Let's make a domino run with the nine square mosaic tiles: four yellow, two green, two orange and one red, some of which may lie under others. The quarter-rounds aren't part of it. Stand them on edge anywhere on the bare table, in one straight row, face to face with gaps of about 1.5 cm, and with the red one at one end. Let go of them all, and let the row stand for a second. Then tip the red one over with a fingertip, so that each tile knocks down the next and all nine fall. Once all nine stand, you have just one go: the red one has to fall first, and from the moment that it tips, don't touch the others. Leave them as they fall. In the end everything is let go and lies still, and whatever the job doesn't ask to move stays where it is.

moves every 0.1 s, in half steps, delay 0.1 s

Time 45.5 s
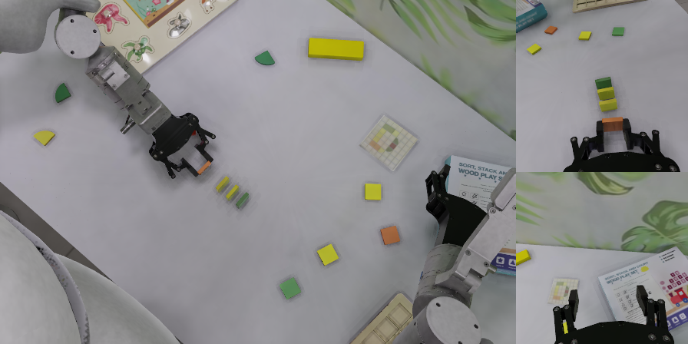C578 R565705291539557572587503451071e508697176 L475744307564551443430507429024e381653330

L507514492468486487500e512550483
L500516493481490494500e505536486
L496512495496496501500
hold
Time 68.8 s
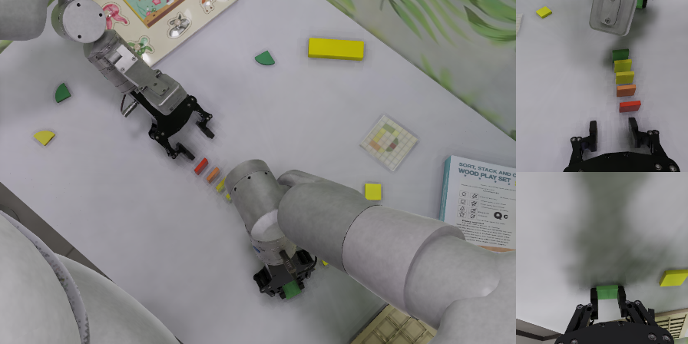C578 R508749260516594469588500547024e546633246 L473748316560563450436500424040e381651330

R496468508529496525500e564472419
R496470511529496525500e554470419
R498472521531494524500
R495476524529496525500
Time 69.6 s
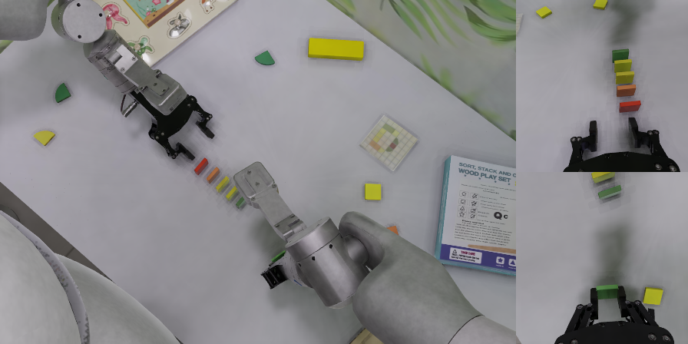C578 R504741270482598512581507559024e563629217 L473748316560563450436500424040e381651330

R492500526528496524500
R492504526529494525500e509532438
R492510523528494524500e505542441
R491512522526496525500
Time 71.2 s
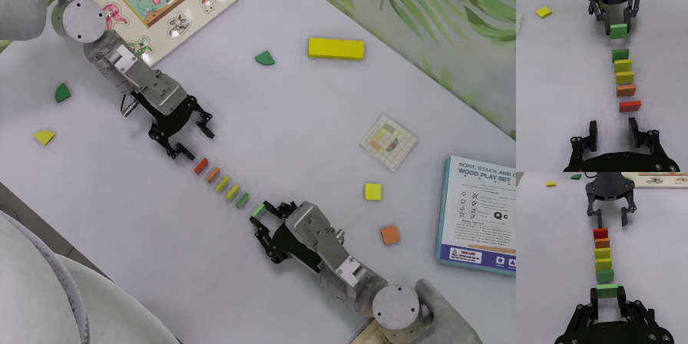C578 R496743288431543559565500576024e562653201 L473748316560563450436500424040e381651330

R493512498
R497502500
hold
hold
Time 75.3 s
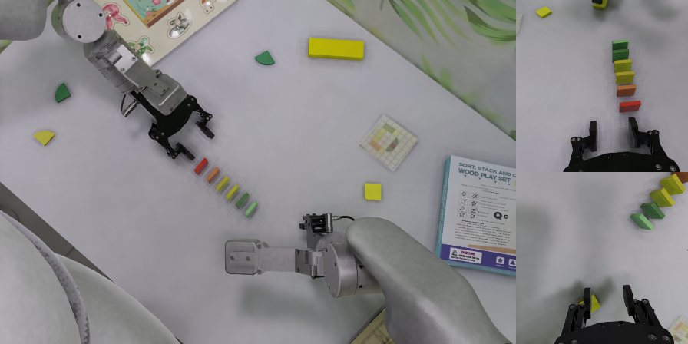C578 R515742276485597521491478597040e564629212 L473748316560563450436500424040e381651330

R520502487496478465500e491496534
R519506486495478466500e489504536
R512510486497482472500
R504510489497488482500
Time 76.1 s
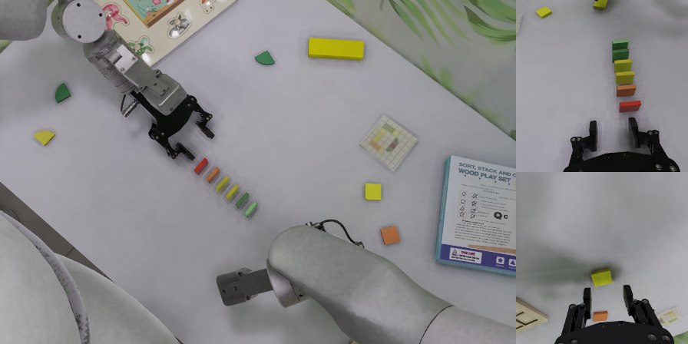C578 R522744273519597517463491593040e560628226 L473748316560563450436500424040e381651330

R498512494497490482500
R502514496497484472500
R498512497497486480500
R492506496497494492500e494518509
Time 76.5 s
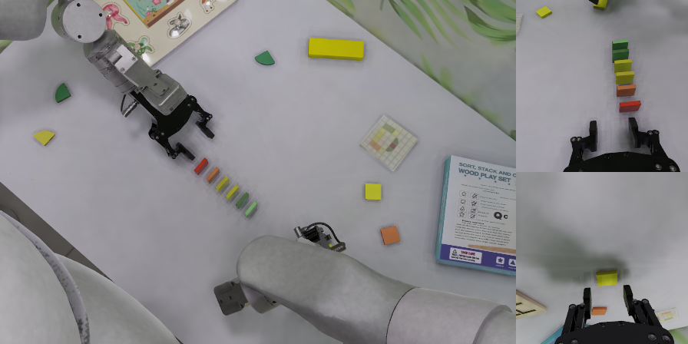C578 R523746272533593518454499589040e556631234 L473748316560563450436500424040e381651330

Re506516491
R496504495
hold
hold
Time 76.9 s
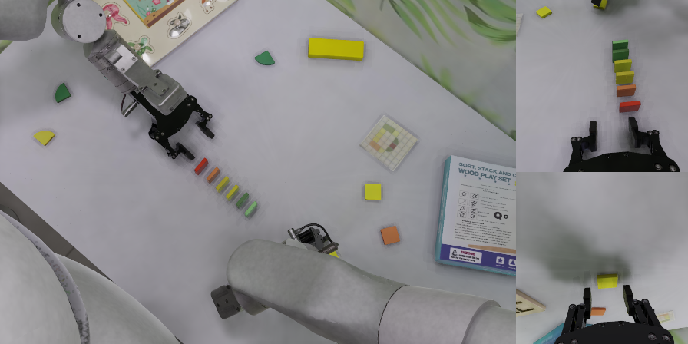C578 R523746272534592517454500589040e555632235 L473748316560563450436500424040e381651330

hold
R497506500
R494512499
R493514500500502503500
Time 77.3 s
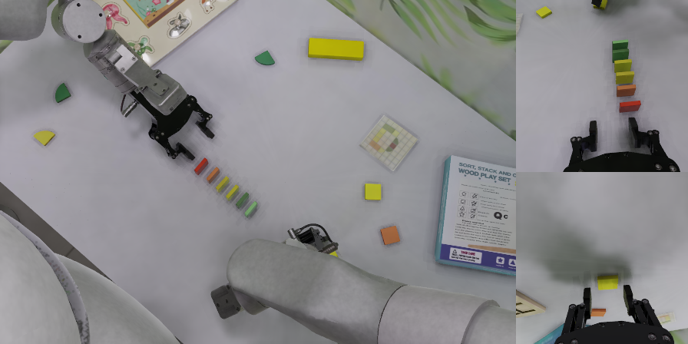C578 R523747272534593517454500589040e555633235 L473748316560563450436500424040e381651330

R494510499e506522485
R499508498e508524484
R499512496
R499510498
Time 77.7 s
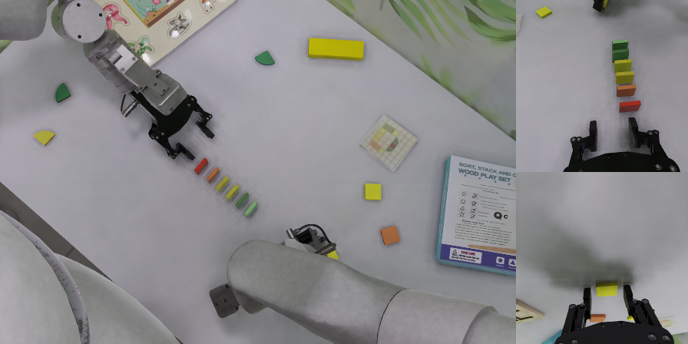C578 R522749272533593517455500589040e555636233 L473748316560563450436500424040e381651330

R497506500
R498504501
R498504501e504518489
R498506501e505520486
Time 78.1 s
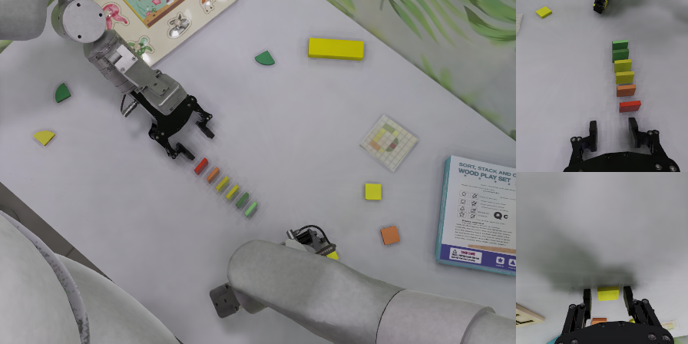C578 R522750272533593517455500589040e556638233 L473748316560563450436500424040e381651330

R499508496
R500500500
hold
R500498500
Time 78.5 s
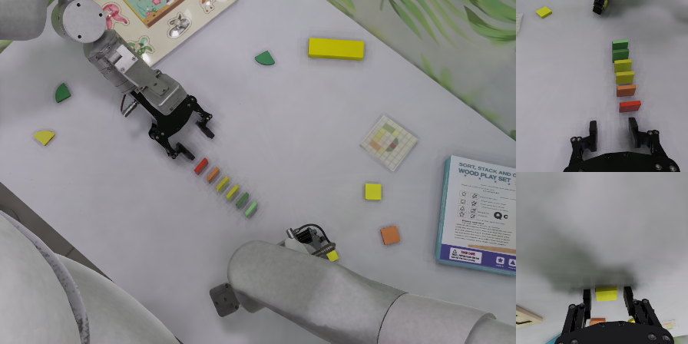C578 R522750272533593517455499589040e556639232 L473748316560563450436500424040e381651330

R502496499
hold
hold
R500500500500500500494
R499500498500500500494
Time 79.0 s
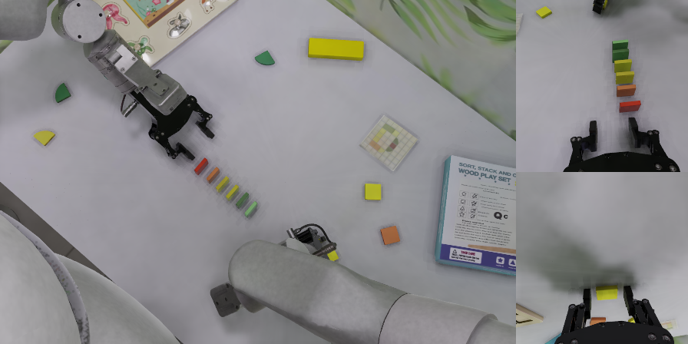C578 R522750272533593517455500589039e556639231 L473748316560563450436500424040e381651330

R500498500500500500488
R500500500500500500488
R500500500502500499488
R498500501500500500488
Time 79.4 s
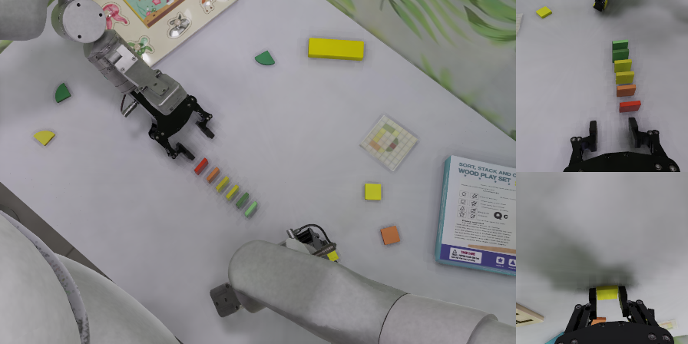C578 R522750272533593517455499589026e556639231 L473748316560563450436500424040e381651330

R497500500500500500488
R500500500500500500494
R500500500500500500494
R500498500500500500494
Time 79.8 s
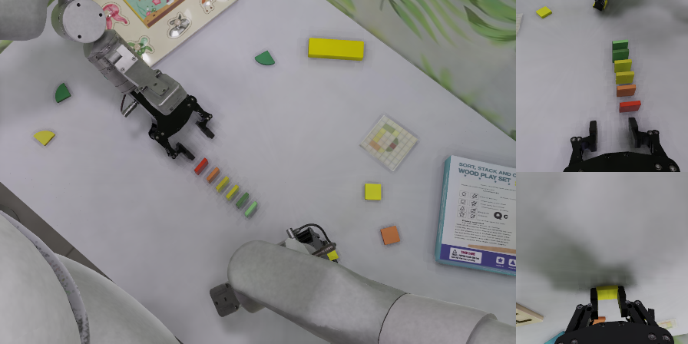C578 R522750272533593517455499589024e556639231 L473748316560563450436500424040e381651330

R500494500500500500504
R497486500501508514500
R498478501505516529500
R504474505505522534500
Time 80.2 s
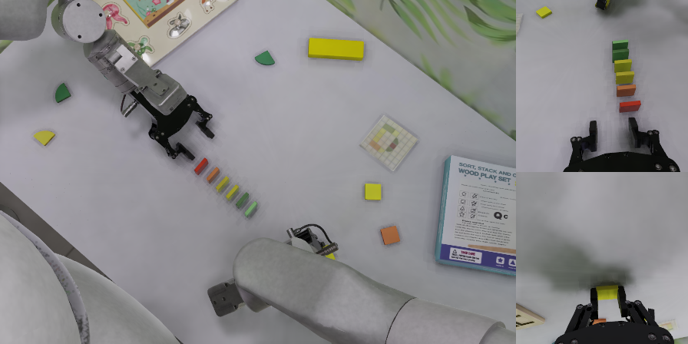C578 R521748272526595516458496591024e558639227 L473748316560563450436500424040e381651330

R502476503505522534500
R498476507505520534500
R492480503505520534500
R490482507505522534500
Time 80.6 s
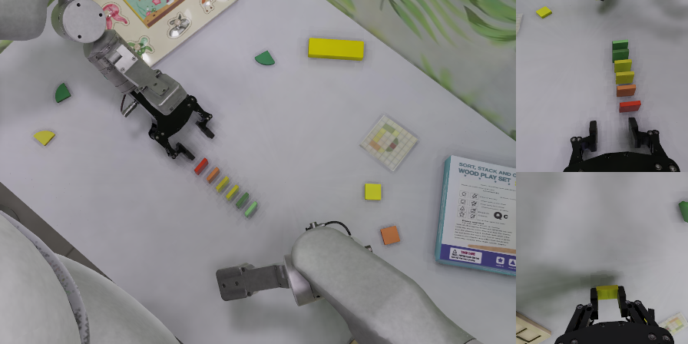C578 R519744273504598517473485595024e564638211 L473748316560563450436500424040e381651330

R488486507504522535500
R488490511505520534500
R486492511504520532500
R484496509503522533500
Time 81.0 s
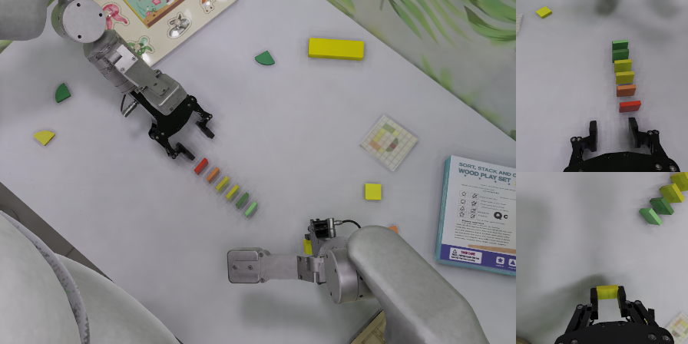C578 R515740275480596521494477597024e565640200 L473748316560563450436500424040e381651330

R483500510505520534500e495526461
R484504509505520534500
R483506508503520533500
R484508509503520533500
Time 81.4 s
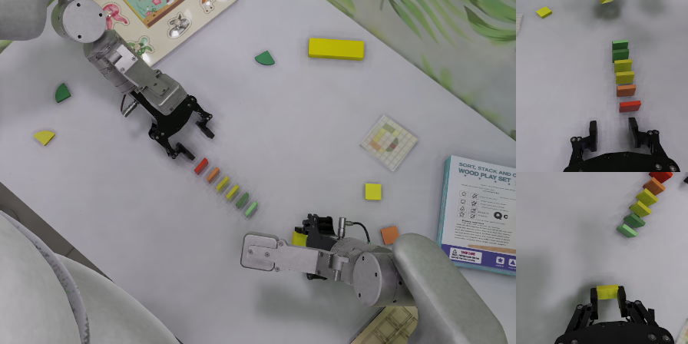C578 R511740277463589528511475596024e564644194 L473748316560563450436500424040e381651330

R483508510504520535500
R483510508503520533500
R484512509503520533500
R484512509504520535500
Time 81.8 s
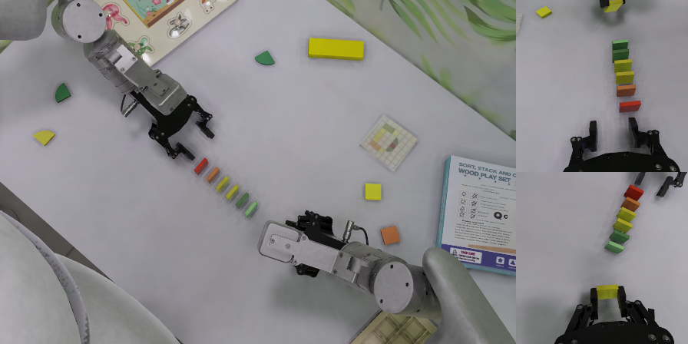C578 R506741280446576536530477593024e563648190 L473748316560563450436500424040e381651330

R486514508503520533500
R483514508503520533500
R483514508503518533500
R490512503500512520500
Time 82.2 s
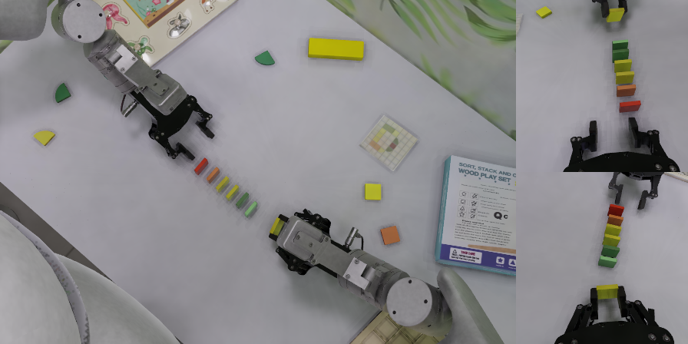C578 R503742282435560547548485587024e561653189 L473748316560563450436500424040e381651330

R492512503499510516500
R490506510503510520500
R490512507503512520500
R494508505502508513500
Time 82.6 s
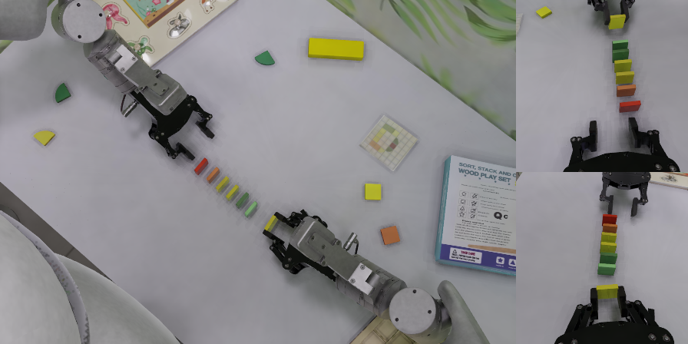C578 R501744283431550552556491582024e560658189 L473748316560563450436500424040e381651330

R492508503502510519500
R492506509502516529500
R493512500500510520500e484532495
R496508498499504506500e490516493
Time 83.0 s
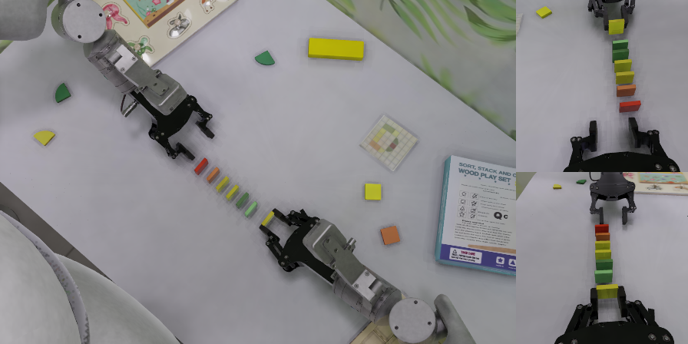C578 R500745285429538559563499577024e558662190 L473748316560563450436500424040e381651330

hold
hold
hold
hold
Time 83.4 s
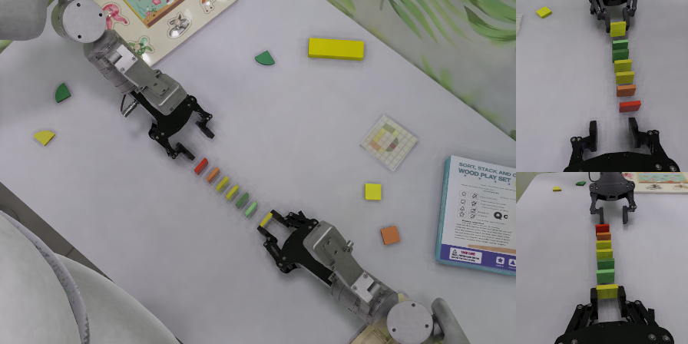C578 R499745285429537560564500577024e557664189 L473748316560563450436500424040e381651330

R498504504
R493506508
R492506509
R494508505
R497508502
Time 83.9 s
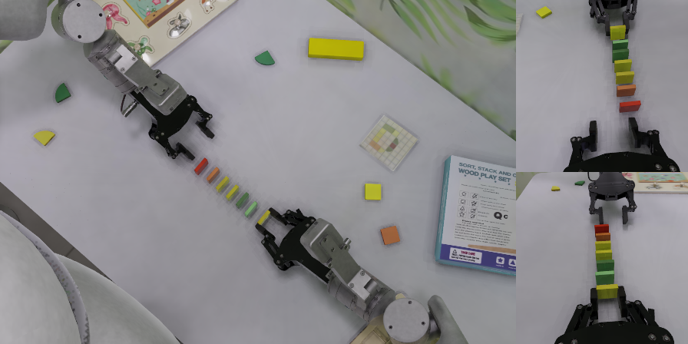C578 R498746286429537560564500576024e556665190 L473748316560563450436500424040e381651330

R498506501
R498506501
R498506501
R498504501
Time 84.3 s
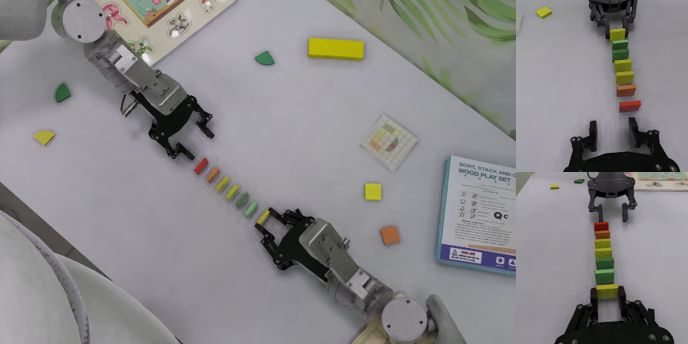C578 R498747286429537560565500576024e556666190 L473748316560563450436500424040e381651330

R500504500
R500504500
R500506500
R500500500
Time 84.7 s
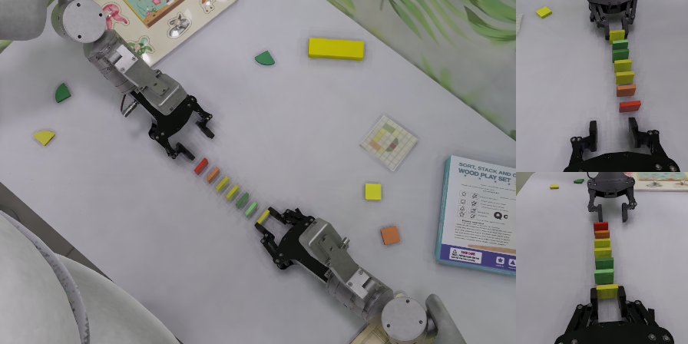C578 R498748286429537560565500576024e556666191 L473748316560563450436500424040e381651330

hold
hold
hold
hold
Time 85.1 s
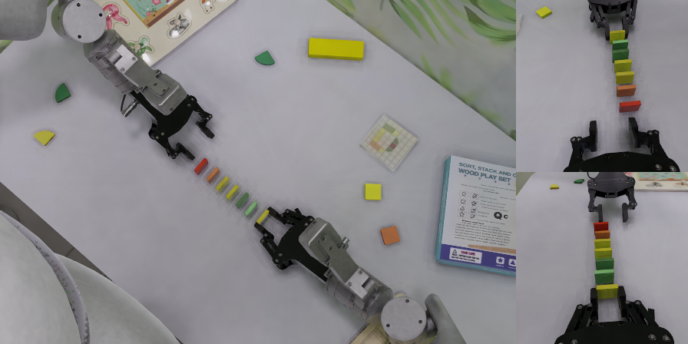C578 R498748286429537560565500576024e556666191 L473748316560563450436500424040e381651330

R502500499500500500517
R502500499500500500517
R512490493495494486513
R523482490489490473500
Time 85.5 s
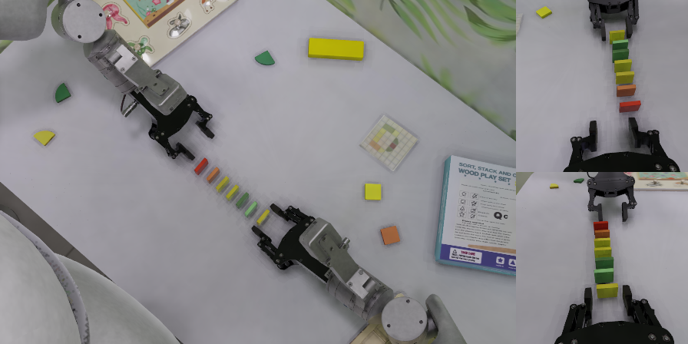C578 R499748285430541558563499578040e557664190 L473748316560563450436500424040e381651330

R536472498490490467500
R541472501491490464500
R542476506489488466500
R543478510489488466500
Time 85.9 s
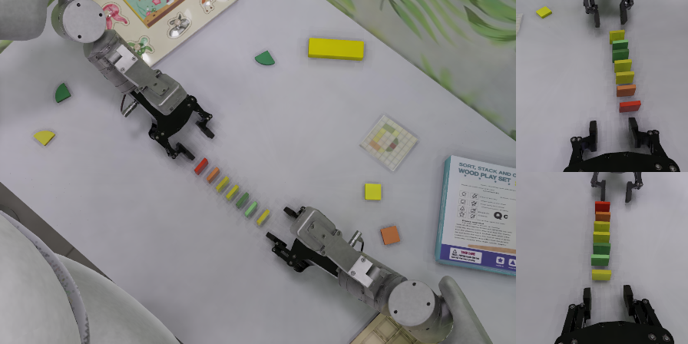C578 R505745284437560549557493582040e560656189 L473748316560563450436500424040e381651330

R544482515489488466500
R541482514490488467500
R539484518490486467500
R537486519489486466500
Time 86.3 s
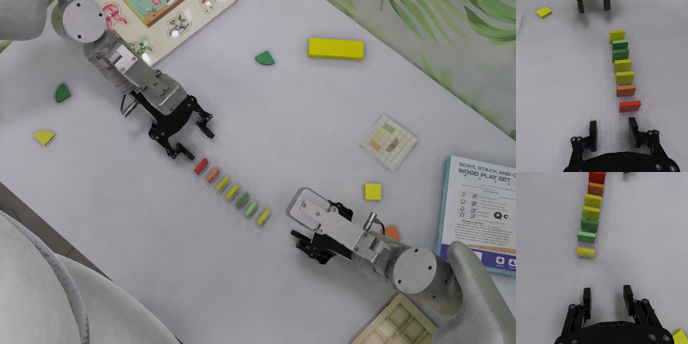C578 R514743285450578537547488587040e563650193 L473748316560563450436500424040e381651330

R537488522489488466500e504488542
R535490523490488467500e501490544
R534492525489488468500
R536494525487486467500
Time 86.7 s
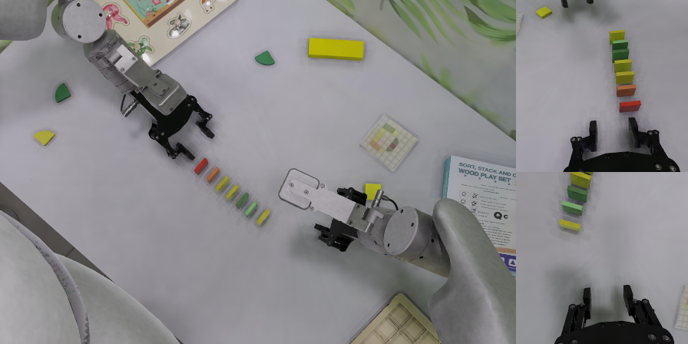C578 R524742288471593524535487593040e564646203 L473748316560563450436500424040e381651330

R535496526489486466500
R535496526489486466500
R535500526487486467500
R536502528489488466500
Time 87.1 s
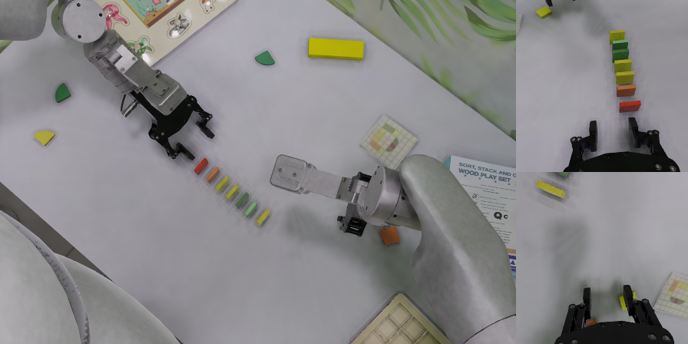C578 R532742292493599513523489597040e562642214 L473748316560563450436500424040e381651330

R519500518494492479500
R514502515495492484500
R522506513493492480500
R519506516493492480500
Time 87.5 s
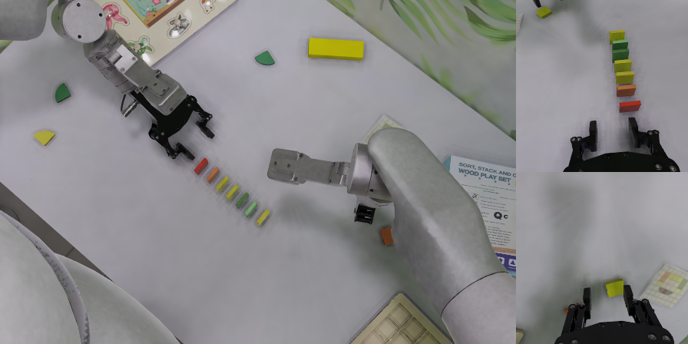C578 R536743294506599508517491598040e560640223 L473748316560563450436500424040e381651330

R508502511496496488500
R506504508495496486500
R510508507493492480500
R507508510492490479500
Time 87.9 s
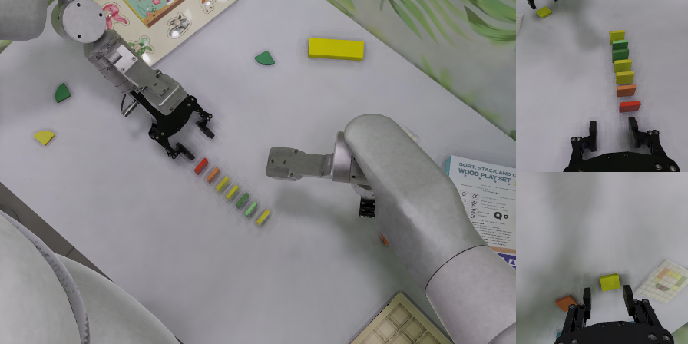C578 R540744296520598504512494599040e557639231 L473748316560563450436500424040e381651330

R503506508495494486500
R503508508493492480500
R508510504488490471500
R496506505493492480500
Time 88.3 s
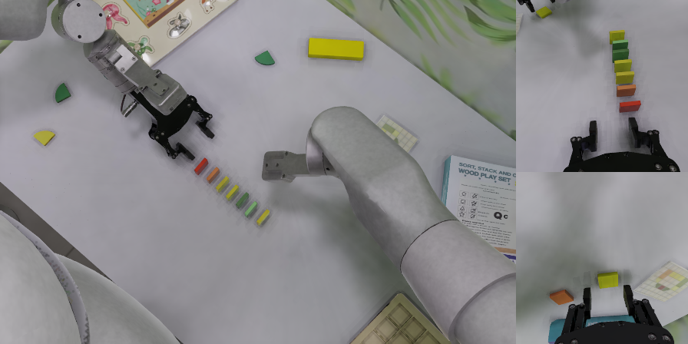C578 R541746296532595500507498600040e553639237 L473748316560563450436500424040e381651330

R495502506498496494500
hold
hold
hold
